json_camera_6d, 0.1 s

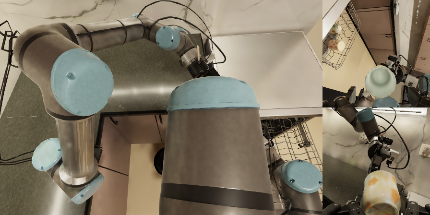R 270 28 669, -41 -74 54, 84 -53 -8, 61. L 224 -41 679, 53 85 -10, 17 -22 -96, 88. Camera 1662, -7 -44 -89
{"right": {"position": [0.270, 0.028, 0.669], "rotation": [-0.343, -0.420, -0.840, 0.843, -0.532, -0.079], "gripper": 0.061}, "left": {"position": [0.224, -0.041, 0.679], "rotation": [0.833, -0.487, 0.262, 0.175, -0.217, -0.960], "gripper": 0.088}}

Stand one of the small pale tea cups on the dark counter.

{"right": {"position": [0.270, 0.028, 0.669], "rotation": [-0.343, -0.420, -0.840, 0.843, -0.531, -0.079], "gripper": 0.021}, "left": {"position": [0.236, -0.032, 0.682], "rotation": [0.835, -0.481, 0.267, 0.166, -0.243, -0.956], "gripper": 0.088}}
